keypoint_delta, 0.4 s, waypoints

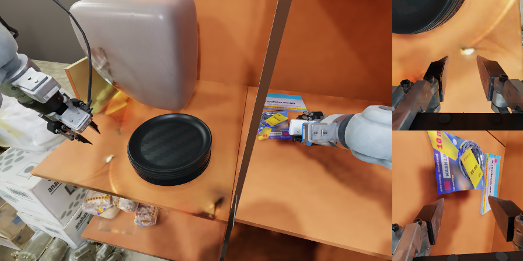R 327 417 514, 1 59 81, 1 -81 59, 52. L -276 371 413, 18 93 32, -45 37 -81, 32. Camera 519, 0 64 77, 100 0 0

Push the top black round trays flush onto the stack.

R382484559467517471437519484 L498501499502499504497503497
